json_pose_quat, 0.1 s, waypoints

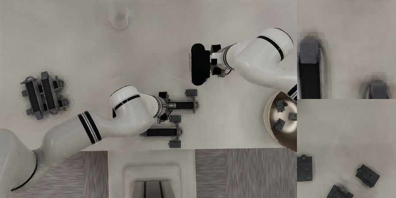R 436 -189 55, 17 -3 -99, 98 5 17, 12. L 291 -47 22, 1 -31 -95, 100 0 0, 30. Camera 295 20 720, 3 0 -100, -2 -100 0
{"right": {"position": [0.436, -0.189, 0.055], "rotation": [0.072, 0.689, 0.720, 0.048], "gripper": 0.012}, "left": {"position": [0.291, -0.047, 0.022], "rotation": [0.113, 0.697, 0.699, -0.110], "gripper": 0.030}}

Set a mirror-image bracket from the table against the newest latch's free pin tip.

{"right": {"position": [0.366, -0.173, 0.070], "rotation": [0.063, 0.899, 0.434, 0.011], "gripper": 0.008}, "left": {"position": [0.291, -0.046, 0.022], "rotation": [0.112, 0.697, 0.699, -0.110], "gripper": 0.000}}
